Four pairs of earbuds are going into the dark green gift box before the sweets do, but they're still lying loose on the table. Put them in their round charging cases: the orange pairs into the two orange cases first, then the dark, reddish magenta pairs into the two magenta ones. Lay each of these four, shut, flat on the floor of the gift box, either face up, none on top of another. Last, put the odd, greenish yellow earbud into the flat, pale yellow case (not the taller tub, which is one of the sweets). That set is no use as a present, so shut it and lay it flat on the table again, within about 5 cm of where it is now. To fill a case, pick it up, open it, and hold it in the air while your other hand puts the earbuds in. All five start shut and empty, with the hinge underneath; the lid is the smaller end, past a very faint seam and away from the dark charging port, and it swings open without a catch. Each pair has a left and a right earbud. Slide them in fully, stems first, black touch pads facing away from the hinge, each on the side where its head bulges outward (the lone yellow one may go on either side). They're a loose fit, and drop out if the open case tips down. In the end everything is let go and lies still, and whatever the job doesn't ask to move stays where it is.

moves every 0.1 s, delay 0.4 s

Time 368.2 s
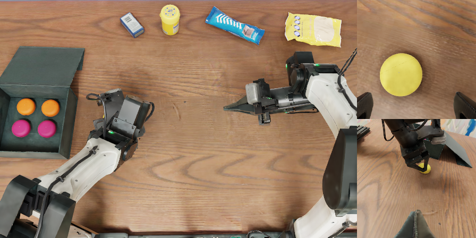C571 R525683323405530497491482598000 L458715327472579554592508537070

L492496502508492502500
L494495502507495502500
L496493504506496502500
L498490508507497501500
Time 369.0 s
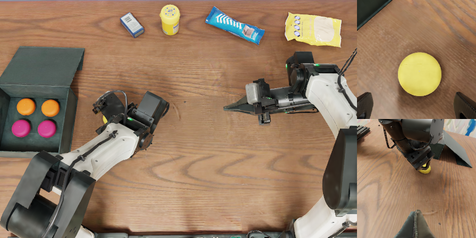C571 R525683323405530497491482598000 L455716325453576545574506567070

L499489509507497501500
L499489509507497501500
L499489509507497501500
L499489509507497501500
L499489509507498501500
L500489509507498501500
L500490508506498501500
L500491507505498501500
L500491507505498501500
L500491507505498501500
L500491507505498501500
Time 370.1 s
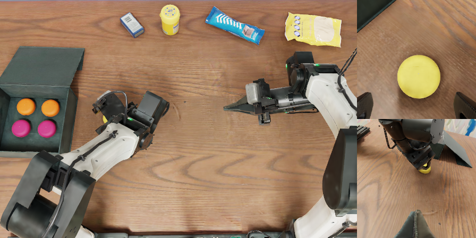C571 R525683323405530497491482598000 L455715326453575546573505568070

L500491507505498501500
L501492507505499501500
L501492507505499501500
L501492506504499500500
L502493506504499500500
L502493506504499500500
L502493506504499500500
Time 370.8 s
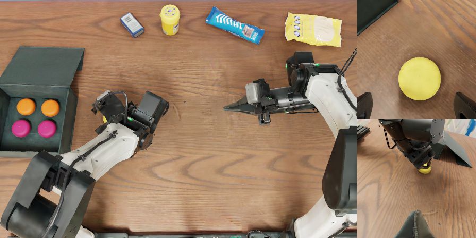C571 R525683323405530497491482598000 L455715326452574547573505568070

L498503510504499500500
L495514513504500500500
L491524511
L485531504497500503500
L487526502496501503500
L490519501496501502500
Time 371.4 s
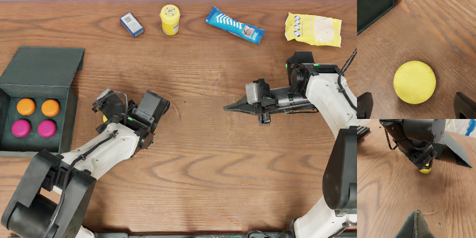C571 R525683323405530497491482598000 L455715329452572550572500569070

L494510500497501501500
L496506499
L497504499
L498504499
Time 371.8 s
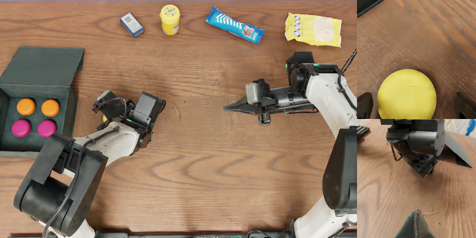C571 R525683323405530497491482598000 L453723332451572550572500570070

L497504499
L498504499
L498503499
L498503499
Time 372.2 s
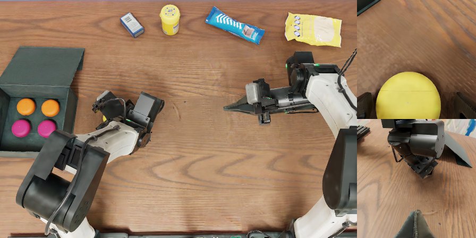C571 R525683323405530497491482598000 L452725332451572550572501570070

L498503499
L498503499
L498503499
L498503499
L499502499
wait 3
R500500500500500500490 L500501499500501500492
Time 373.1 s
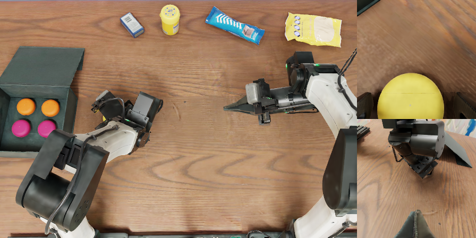C571 R525683323405530497491481598000 L451725332451572549572501569070

L500501499500500500492
L500500499500500500484
L500500499500500501484
L500500499500500501484
L500500499499500500484
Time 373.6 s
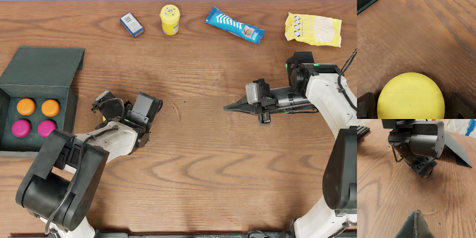C571 R525683323405530497491481598000 L451725332452572549572501569065

L500500499499500500484
L500500500500500500492
L500500499500500500492
L511474507504500498492
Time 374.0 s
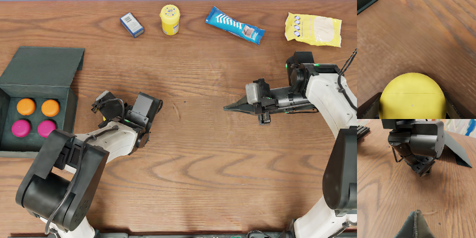C571 R525683323405530497491481598000 L451725332452572549572501569049

L522447515508501496490
L526447509510512501490
L530454504513524504490
L528467494511532510490
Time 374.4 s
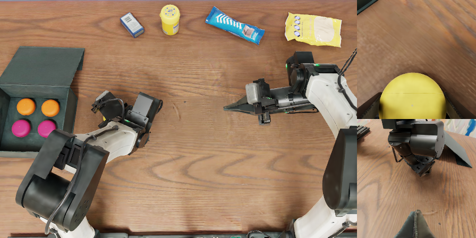C571 R525683323405530497491481598000 L451725331451572549572502569049

L524476488508535516490
L528474493510537517490
L530472493511538517490
L533475492511538516490
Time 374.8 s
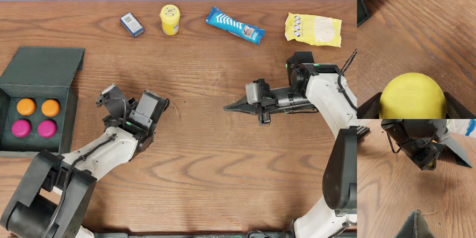C571 R525683323405530497491481598000 L459714332460568562581496558049

L536478491511539515490
L539481491512541513490
L541482491513542512490
L544488490512543511490
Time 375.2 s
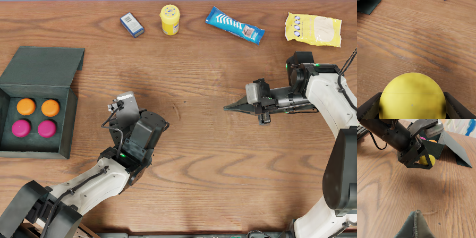C571 R525683323405530497491481598000 L466708331476555580596499529049

L545492489511543509490
R498485503505499496500 L545493488512543507490
R496470507510499492500 L547494487512544504490
R490465504512498487500 L552483491515545501490
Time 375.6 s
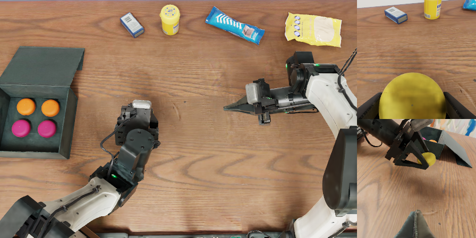C571 R525683323405530497491481598000 L475701329504539592600506493049

R484468497509498483500 L556472495518546498490
R479481491504498480500 L556472492519547495490
R478489492502499478500 L555472489519547493490
R478494493502501477500 L552480483516547493490
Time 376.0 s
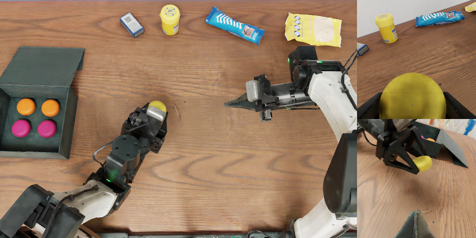C571 R525679324406534499489475596000 L488697328541525588587516454049

R478496494504501477500 L549483480514547493490
R479499495505502478500 L533493477507535495490
R479501497506502478500 L517504474500523499490
R480509500506503478500 L508504479498513500490
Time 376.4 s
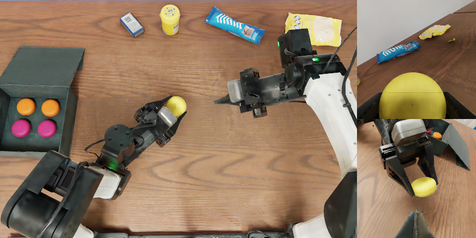C571 R518671321414551497479470593000 L501691328574507567564523427049

R481514503507503478500 L504500487499508499490
R492524501502504482500 L503498493499505499490
R502531499496504486500 L502498495499504499490
R506527500495504490500 L502498496
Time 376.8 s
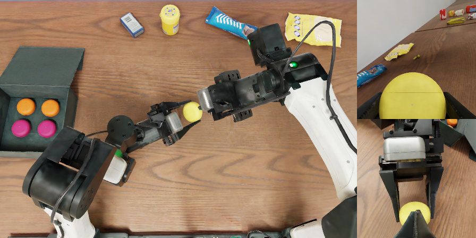C571 R509671318427568497469470590000 L510691323591500542540526412049

R504524499494503493500 L502498497
R502519498495502495500 L502498497
R501516497495501496500 L502498497
R501516497495501497500 L502498497
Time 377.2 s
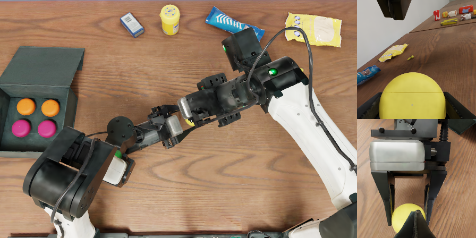C571 R506674317438578501464471589000 L510691321592500538537526411049

R500515497495501497500 L502498497
R500515497495501497500 L502498497
R500515497495501497500 L501498498
R500515497496500497500 L501498499
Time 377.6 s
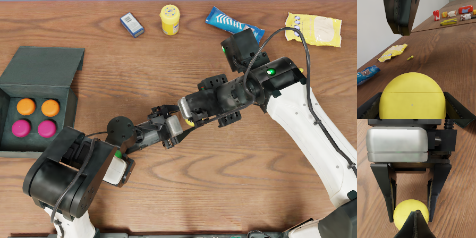C571 R506676317439580501465472589000 L510691321592500538537526411049

R500515497496500497500 L501498499
R500513498496500497500
R500510498497500498500
R500509498497500498500
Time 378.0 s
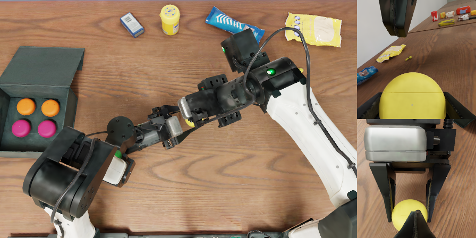C571 R506676317439580501465472590000 L511691321593500537536525410049

R500508498498500498500
R500508498498500498500
R500508498498500498500
R500508498497500498500
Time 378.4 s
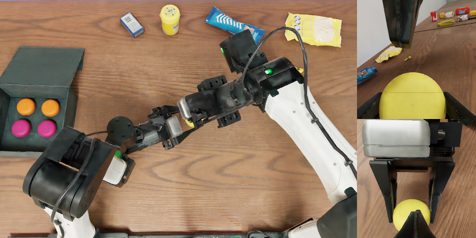C571 R507678317440580500465474590000 L511691320593500536535525410049

R500508498497500498500
R499508498
R500506498
R500506497
R500506498
R500506498
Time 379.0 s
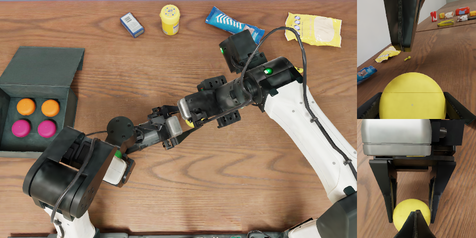C571 R507678317441580499465475590000 L511691320593500536535524410049

R500506497
R500506498
R499512499497500501500
R497518500496499503500
R496522500494498505500
R495522499493497507500
R495521500494497509500
R496520500494497509500
R501514500495498507500
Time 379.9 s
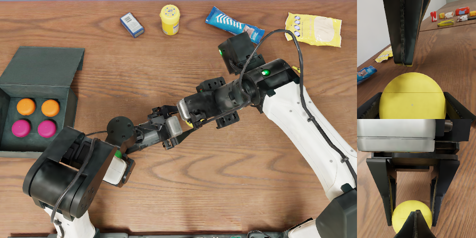C571 R506681317440580498465475590000 L511691320593500536535524410049

R507510501496498504500
R513509504498499503500
R516510505
R519511505498500501500
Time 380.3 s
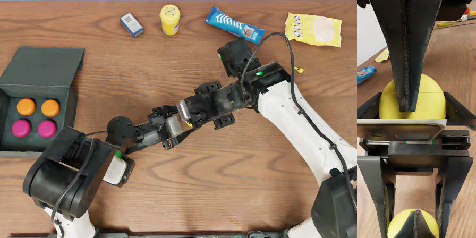C571 R504687318434575494465477591000 L511691320593501536535524410049

R520513505498500500500
R520516507499501498500
R518518505499501495500
R513516503500501493500
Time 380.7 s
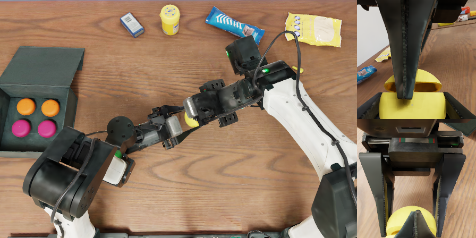C571 R506686319429570492466475591000 L511691320593501537535524410049

R511515503501501491500
R509513502500501493500
R510513501500501493500
R509498506502500494500
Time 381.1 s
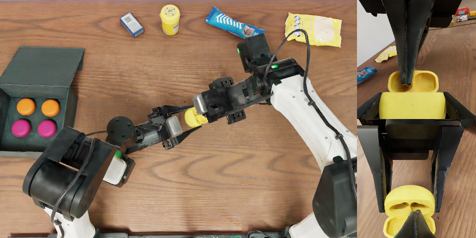C571 R511688321429571494467475591000 L511691320593500536535524410049

R509484510504500494500
R512471510507500495500
R513462509509500498500
R512483500503500498500
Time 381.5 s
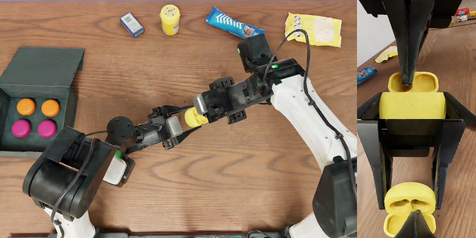C571 R511688322430571494467475591000 L511691320593500536535524410049

R509502496499499498500
R505506496
R504505496
R504504497
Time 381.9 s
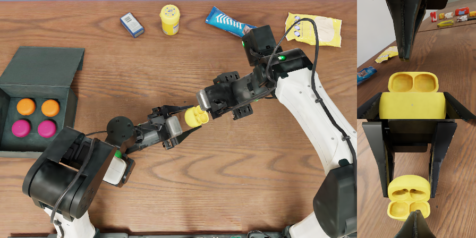C571 R514684322434575495466476591000 L511691320593500536535525410049

R504504497
R504504497
R504504497
R504504497
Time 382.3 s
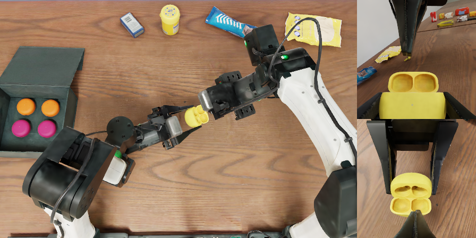C571 R515683322435576495465476590000 L511691320593500536535525410049

R504504497
R503503498
R502501499
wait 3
R513491511502502501500
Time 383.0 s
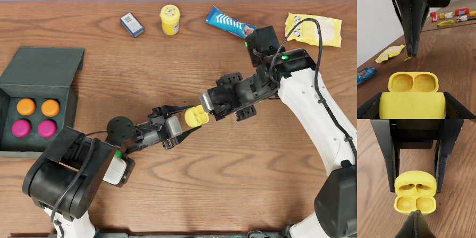C571 R516684321435576494464477591000 L511691320593500536535525410049

R526482523504505502500
R545487535503513503530
R554496540501519505530
R560506540497524506518
R559508541496525507500
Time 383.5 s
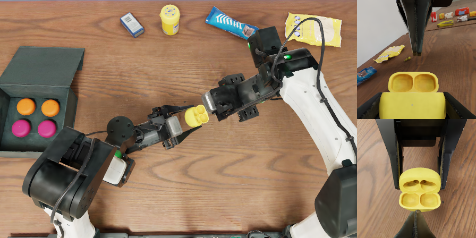C571 R519683321436576493466479592000 L511691320593500536535525410049

R558510542496526508500
R558511544497527509500
R558512545498528510500
R558512545497529511500
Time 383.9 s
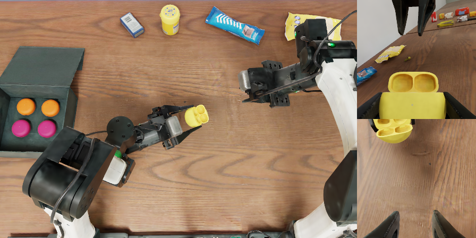C571 R539685333435575507489481598029 L511691320593500536535525410049

R557513545497529512500
R556514545497529512500
R556516545498530513500
R555518545498530513500
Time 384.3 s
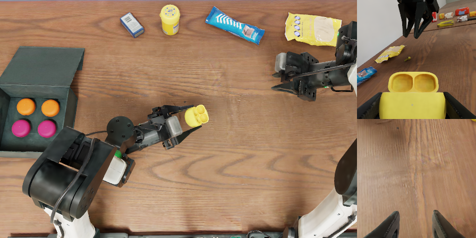C571 R561692345435572524520486597029 L511691320593500536535525410049

R550524544497527514500
R545529544497523513500
R523529533497515511500
R503526521497508508500
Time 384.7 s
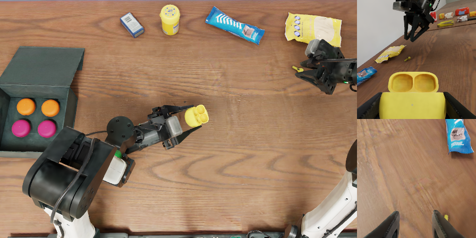C571 R579700357439568541547489588029 L511691320593500536535525410049

R492516508497504507500
R490512500497502506500
R489510498497501505500
R491506500498500504500
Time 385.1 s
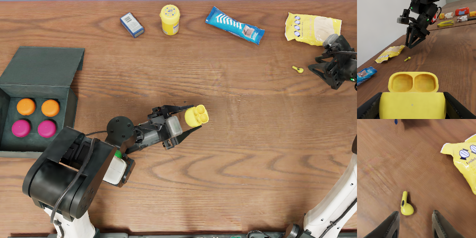C571 R595713370446564554569497572029 L511691320593500536535525410049

R492502504
R493501504
R493501504
R493501504
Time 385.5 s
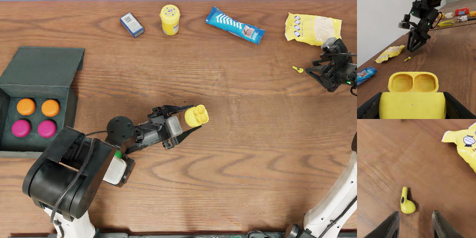C571 R595717369446564554572502570029 L511691320593500536535525410049

R493501504
R493501504
R493501504
R493501504
R496501503
R498499502
R500499502
R500499502
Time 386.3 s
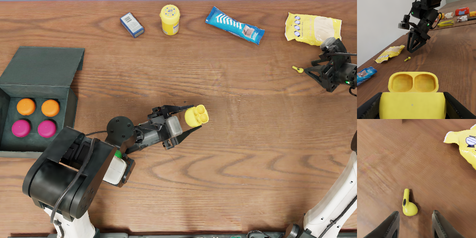C571 R594717369445564554572503570029 L511691320593500536535525410049

R500499502
R500499502
R501499502
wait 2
R501498502
R501498502
R501498502
R501498502
R501498502
R501498502
R498505500501501500500
R495512498502502500500
R491519496
R488523494495502502500
R491518497496501501500
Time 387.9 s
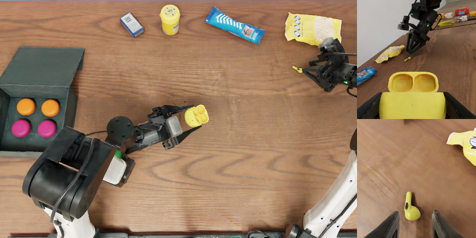C571 R593718370444563554572504570029 L511691320593500536535525410049

R493517496496501501500
R497514494496502501500
R498512493496502500500
R499510493496501500500
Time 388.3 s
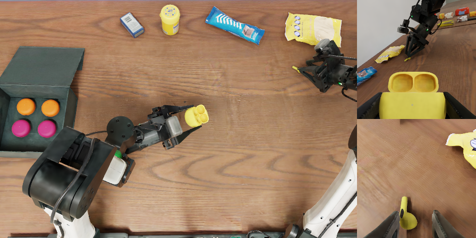C571 R591721372445561557572500569029 L511691320593500536535525410049

R499509494497501500500
R499508494497501500500
R499508494497501500500
R499508494497501500500
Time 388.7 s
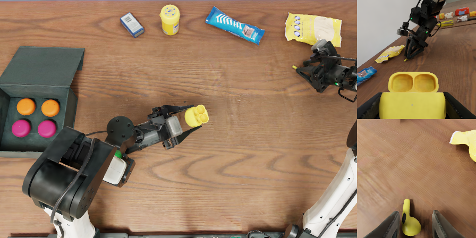C571 R590723372445561557572501569029 L511691320593500536535525410049

R499508494497501500500
R499508494497501499500
R499508494497501499500
R499507495
R500505496
R500505496
R500505496
R500505496
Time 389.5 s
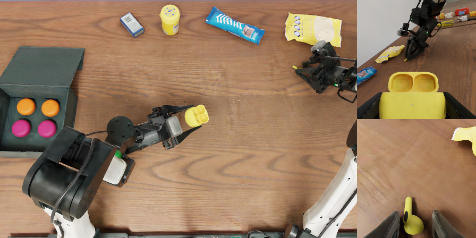C571 R590723372445561556573502569029 L511691320593500536535525410049

R500505496
R500504497
R500502498
hold
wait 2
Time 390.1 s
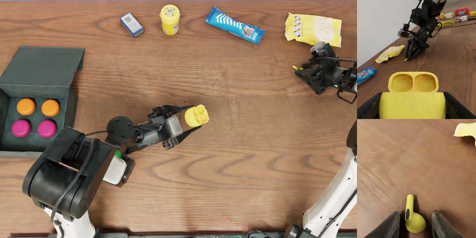C571 R590724371445562556573503568029 L511691320593500536535525410049

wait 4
R500501499499500500495
R500501498499500500495
R500501499499500500491
R500501498499500500491
R500500498499500500491
R500500499499500500492
R500500499499500500493
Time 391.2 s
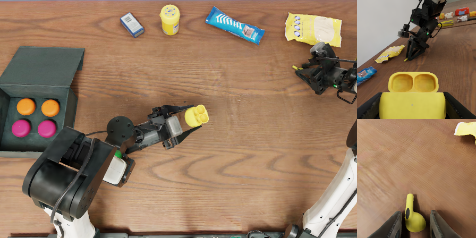C571 R590725371445562556573503568024 L511691320593500536535525410049

R501500499499500500495
R501501499499500500495
R495480496501500499506
R490459493502500498500
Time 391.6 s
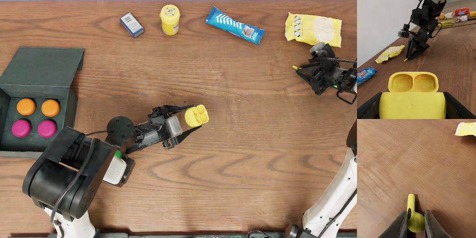C571 R590725371445562556573503568016 L511691320593500536535525410049

R477433489502493493500
R468409492505485488500
R460406489508477484500
R457412487511472481500
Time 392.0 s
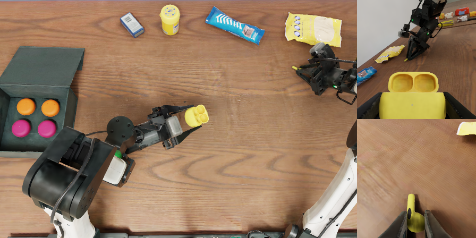C571 R589724370445563555573504568016 L511691320593500536535525410049

R454426479510471480500
R452435475509470479500
R451438473510470479500
R450437473511470480500
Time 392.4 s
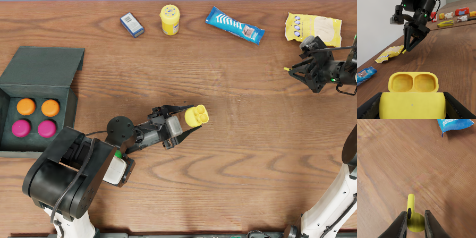C571 R575706361441571539562508578016 L511691320593500536535525410049

R450440471512470481500
R449442470512471481500
R447448468513472482500
R446451467513472483500
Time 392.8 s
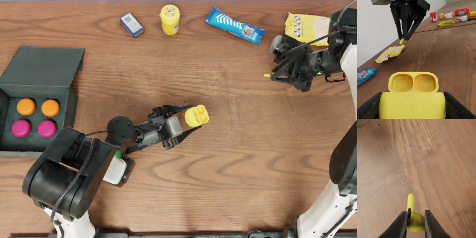C571 R556691348445582517534504594016 L511691320593500536535525410049

R445466466511476486500
R444480468510480488500
R462500477506489492500
R480515486503497495500
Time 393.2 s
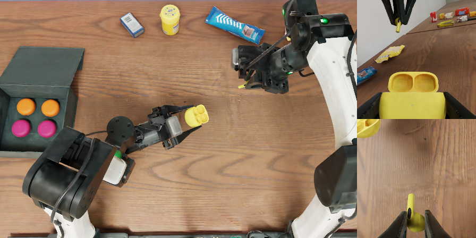C571 R536678335457590502501498600016 L511691320593500536535525410049

R497516496500503497500
R502510500499503498500
R501498503
R500497503
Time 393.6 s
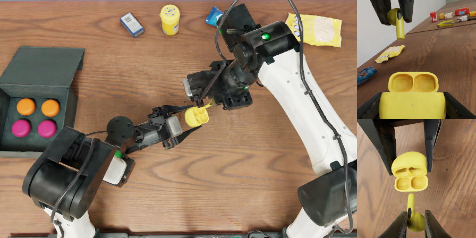C571 R518676324468595497475494597016 L511691320593500536535525410049

R499496502
R499496502
R499496502
R499496502
